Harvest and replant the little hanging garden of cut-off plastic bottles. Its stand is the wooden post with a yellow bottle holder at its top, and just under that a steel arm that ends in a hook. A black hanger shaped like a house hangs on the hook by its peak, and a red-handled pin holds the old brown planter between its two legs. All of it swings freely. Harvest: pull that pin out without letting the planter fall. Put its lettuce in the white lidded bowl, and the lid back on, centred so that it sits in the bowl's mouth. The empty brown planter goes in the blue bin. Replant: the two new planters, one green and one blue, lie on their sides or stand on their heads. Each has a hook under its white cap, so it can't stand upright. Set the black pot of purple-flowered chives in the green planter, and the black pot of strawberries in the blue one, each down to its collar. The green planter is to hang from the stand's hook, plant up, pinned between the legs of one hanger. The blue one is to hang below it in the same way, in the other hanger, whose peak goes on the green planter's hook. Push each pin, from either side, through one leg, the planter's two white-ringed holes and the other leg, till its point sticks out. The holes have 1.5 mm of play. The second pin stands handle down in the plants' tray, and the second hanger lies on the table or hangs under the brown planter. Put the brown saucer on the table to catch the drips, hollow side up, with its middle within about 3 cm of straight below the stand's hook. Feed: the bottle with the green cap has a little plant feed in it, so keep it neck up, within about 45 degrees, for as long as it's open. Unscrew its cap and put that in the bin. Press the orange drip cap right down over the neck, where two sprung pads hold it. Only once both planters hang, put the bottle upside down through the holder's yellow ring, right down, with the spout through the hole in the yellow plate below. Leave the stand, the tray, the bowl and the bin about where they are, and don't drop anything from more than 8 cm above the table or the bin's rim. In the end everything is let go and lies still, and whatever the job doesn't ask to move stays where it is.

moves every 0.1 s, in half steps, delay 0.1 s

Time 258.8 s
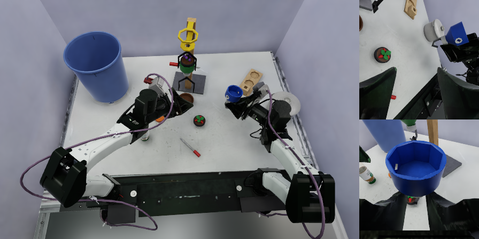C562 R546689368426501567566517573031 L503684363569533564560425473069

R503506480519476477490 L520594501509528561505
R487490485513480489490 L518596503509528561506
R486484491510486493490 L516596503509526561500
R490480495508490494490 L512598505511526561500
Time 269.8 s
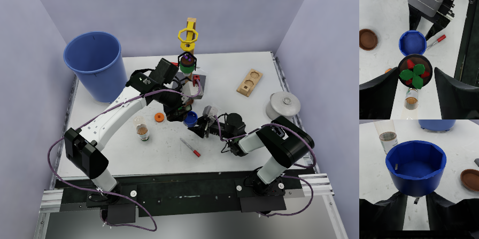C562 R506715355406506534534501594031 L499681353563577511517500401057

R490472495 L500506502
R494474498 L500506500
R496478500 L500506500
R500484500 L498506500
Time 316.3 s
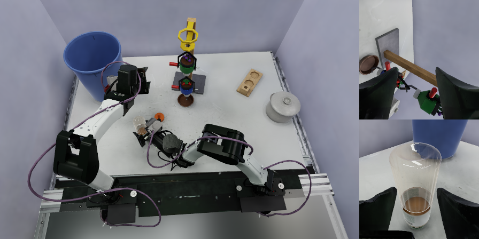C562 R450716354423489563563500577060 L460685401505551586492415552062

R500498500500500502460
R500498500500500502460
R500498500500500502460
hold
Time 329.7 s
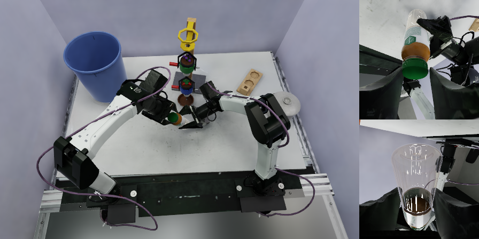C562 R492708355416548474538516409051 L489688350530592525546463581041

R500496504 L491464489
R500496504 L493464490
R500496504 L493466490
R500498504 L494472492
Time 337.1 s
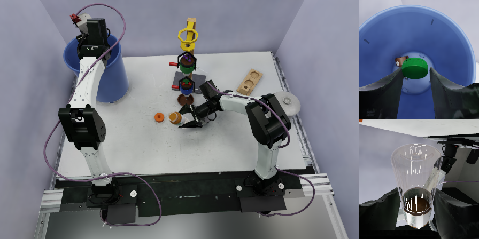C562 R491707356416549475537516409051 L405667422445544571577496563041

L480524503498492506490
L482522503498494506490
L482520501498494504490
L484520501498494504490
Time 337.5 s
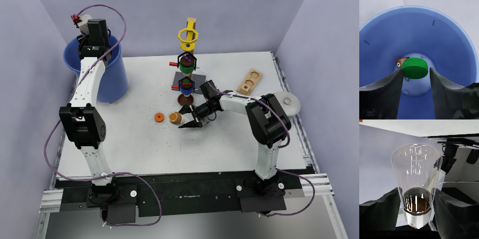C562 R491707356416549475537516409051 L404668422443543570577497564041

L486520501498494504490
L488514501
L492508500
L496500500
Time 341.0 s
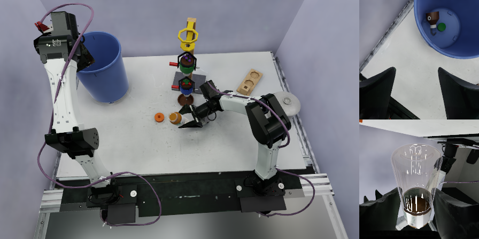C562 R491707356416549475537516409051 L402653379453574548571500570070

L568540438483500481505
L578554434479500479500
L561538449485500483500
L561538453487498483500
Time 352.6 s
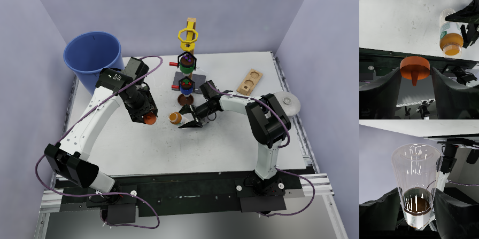C562 R491707356416549475537516409051 L469679346518596521590475536048

L565486522513510481490
L565490522513510481490
L561490522513508483490
L555486519511506483490
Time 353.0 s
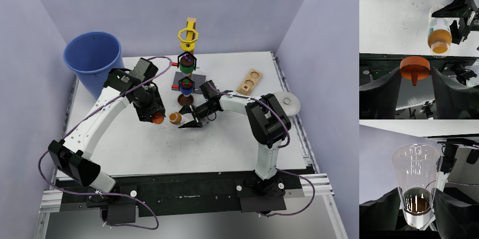C562 R491707356416549475537516409051 L476680347522595523591471530048

L549486517511506483490
L543486517509504484490
L541484514509504484490
L541484514509504484490
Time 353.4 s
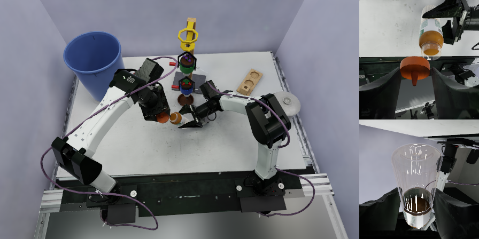C562 R491707356416549475537516409051 L480680348524594525591469527048

L541484514509506484490
L537482512509504484490
L531480510509504484490
L527480510509502486490
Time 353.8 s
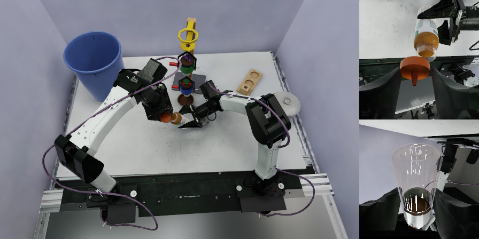C562 R491707356416549475537516409051 L482681349525594525591469526048

L524480507507502486490
L524480507507502486490
L522480507507502486490
L520482507507502488490
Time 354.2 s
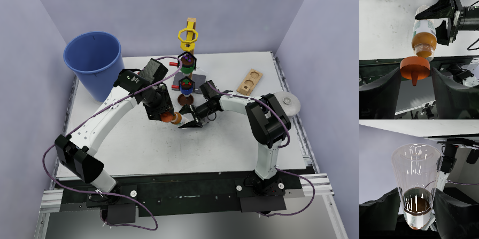C562 R491707356416549475537516409051 L484681350527593526591467525048

L516484503505502490490
L510488501502502492490
L504490498
L500494496
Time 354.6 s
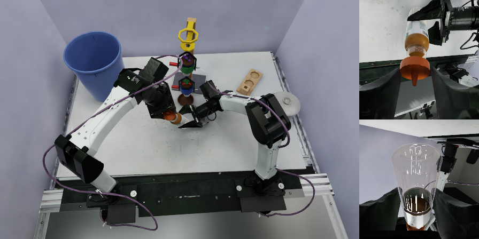C562 R491707356416549475537516409051 L486679350530591528590463524048

L496496496
L496496498
L494496498
L494498498
L496498498
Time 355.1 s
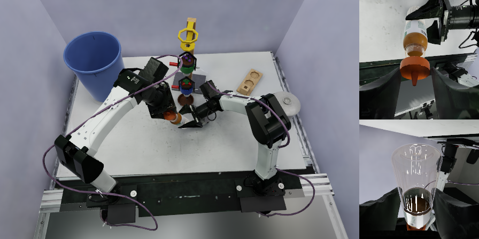C562 R491707356416549475537516409051 L486679350531591527589462524048

hold
L498502498
L498504500
L498504500
L502512500
L504516500
L506522502500500504490
L506526502
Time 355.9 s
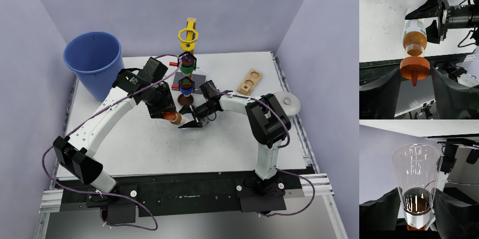C562 R491707356416549475537516409051 L486678350532590528589461523048

L508532502
L508534502500498506490
L506528504
L504522506
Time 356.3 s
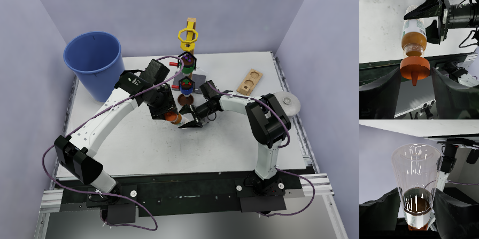C562 R491707356416549475537516409051 L487680350532591528589462523048

L500520506
L498520506
L498520504
L498520504
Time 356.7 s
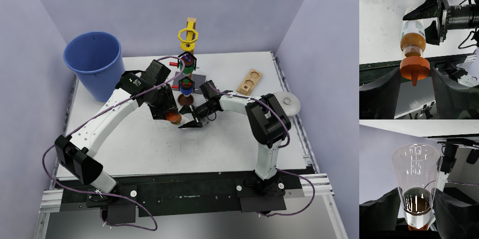C562 R491707356416549475537516409051 L488681350532590529589461523048

L498518502
L500512502
L502508502
L502506502
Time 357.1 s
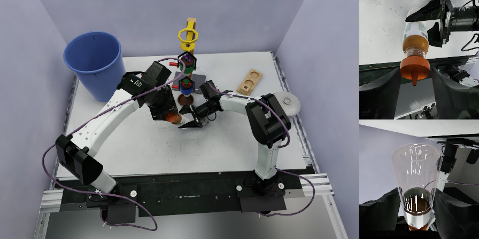C562 R491707356416549475537516409051 L487682350530591529590463524048

L502504502
L500506500
L500506500
L500504500
hold
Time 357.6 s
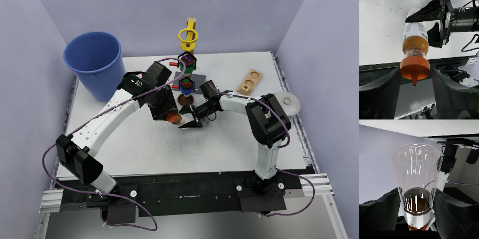C562 R491707356416549475537516409051 L487683350530591529590463524048

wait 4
R496496496500498502490 L498500498
R492494494 L498502496500500502490
R489490489498496504490 L496504494498498504490
R487486489498496506490 L496504494
R488486491498496506490 L496504494
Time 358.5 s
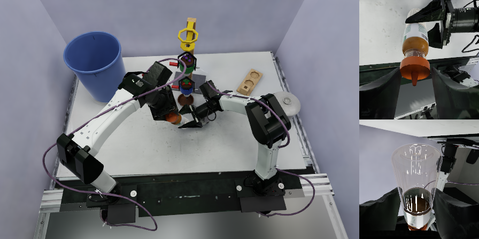C562 R491707355416549474538516409051 L488683351529591529590464524048

R490486495498498506490 L494504494
R494488498 L496512496498500506490
R496490500 L498516498
R496490502 L500522500498500506490
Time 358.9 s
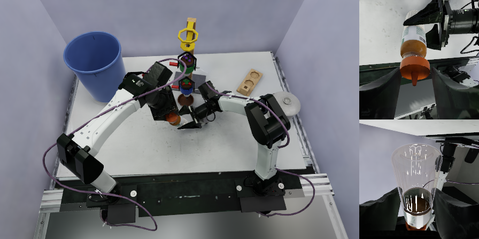C562 R490707354416548473539517409051 L488683350529591529590464524048

R496488502 L502526502498500506490
R496490500 L504532504498498506490
R496488500498500506490 L506534504496500506490
R496486500496500506490 L506532504498500506490
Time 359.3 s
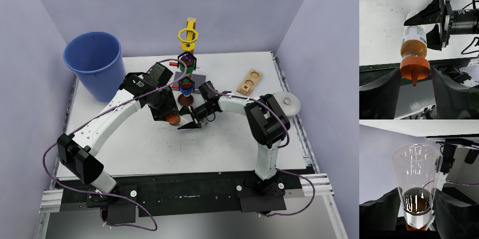C562 R490708354417549474538517409051 L488684350528592529590465524048

R496482500498500506490 L506530504
R496482500498498506490 L506528504
R496480500498498506490 L506528504
R496480500498498506490 L508528504
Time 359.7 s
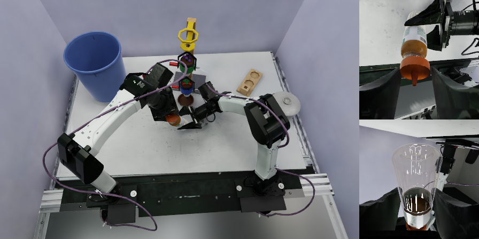C562 R490708354417549474538516409051 L487684351527592529590465525048

R496480500498498506490 L508528504
R496480500498498506490 L506528504
R496482500498498506490 L508528502
R496482500500498506490 L508528502
R496482500500498506490 L508528502
R496482500500498506490 L508528502
R496482500500498506490 L508528502
R496482500500498506490 L508528502
R496482500500498506490 L508528502
R496484500500498506490 L508528500496500504490
R498486498500498506490 L508528500494500504490
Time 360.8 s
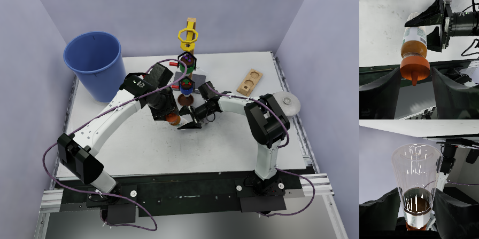C562 R490708355417549474538515409051 L487684351527591530590465524048

R498486498500498506490 L508530498494502504490
R498488498500498506490 L508530498494502504490
R498488498500498506490 L508530498492502504490
R498488498500498506490 L508530498492502504490
R498488498500498506490 L508530498492502504490
R498488498500498506490 L508530498492502504490
R498488498500498506490 L508530498492502504490
R498488498500498506490 L508530498492502504490
R498488498500498506490 L508530498492502504490
R498488498500498506490 L508530498492502504490
R498488498500498506490 L506520494494500504490
R498488496 L503508490
R498488496 L499498486498500504490
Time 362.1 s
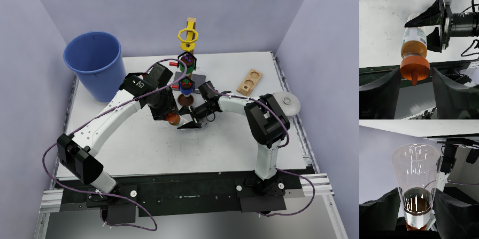C562 R490707355416548474537516409051 L487684352527591532590465525048

R500490494 L497488482
R502494492 L497492480
R502500492 L497498480494500504490
R504506492 L497506480492500506490
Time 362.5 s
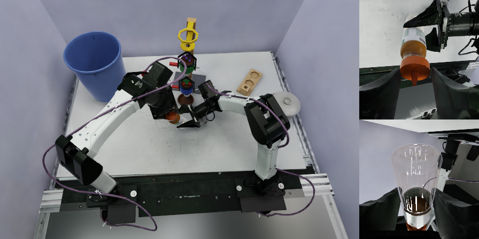C562 R489705355415545473537516409051 L487681352527590534590464524048

R504508494 L497508482492500506490
R504508494 L497508482492502504490
R504510494 L497508484494502504490
R504510494 L499510486494502504490
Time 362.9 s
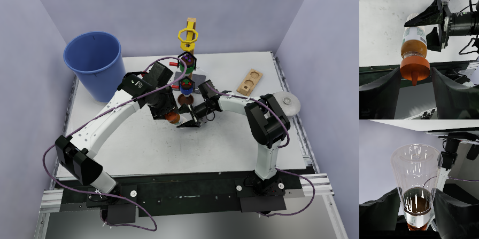C562 R489705355415545473538517409051 L487681351526591533590465525048

R504512494 L499508488494502504490
R504514496 L498508492
R504514496 L502506496
R504514498 L502504496
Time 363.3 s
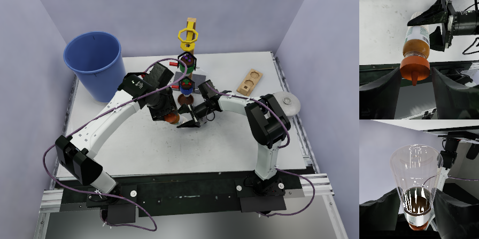C562 R489704355415544472538517409051 L486682350524592532591467525048

R504518500500502494490 L502504498
R504518500500502494490 L502504500
R504518500500502494490
R504516502500502494490
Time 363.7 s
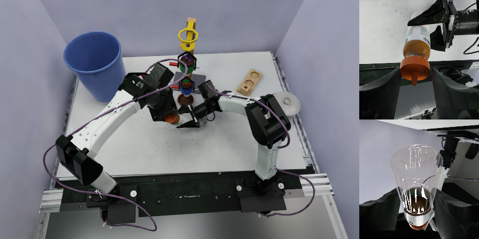C562 R489704354415544472538517409051 L486682349524592531591468525048

R502512504
R502512504
R502510504
R502510504 L500498504
R502510504 L500496504
